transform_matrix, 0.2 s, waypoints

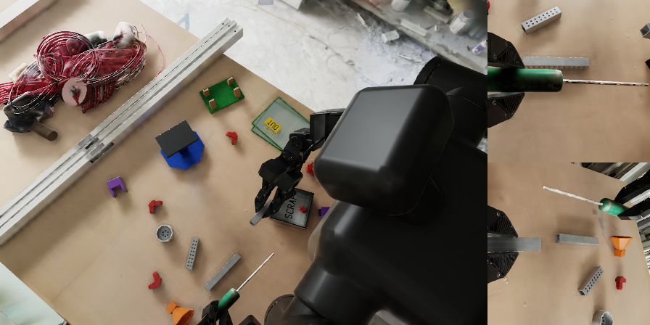R 160 65 81, -9 70 -71, 98 -6 -18, 18. L 94 341 97, 23 -29 -93, -95 13 -28, 31. Camera 137 185 964, 17 -22 -96, -79 -62 0
right matrix: 0.174 0.981 -0.086 0.160 0.708 -0.064 0.704 0.065 0.685 -0.183 -0.705 0.081; gripper: 0.018
left matrix: -0.205 -0.951 0.231 0.094 -0.946 0.132 -0.295 0.341 0.250 -0.279 -0.927 0.097; gripper: 0.031

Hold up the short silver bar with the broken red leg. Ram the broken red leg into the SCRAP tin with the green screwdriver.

right matrix: 0.071 0.989 -0.128 0.174 0.745 0.032 0.666 0.077 0.663 -0.143 -0.735 0.076; gripper: 0.000
left matrix: -0.103 -0.981 0.167 0.073 -0.957 0.053 -0.284 0.357 0.270 -0.189 -0.944 0.076; gripper: 0.000
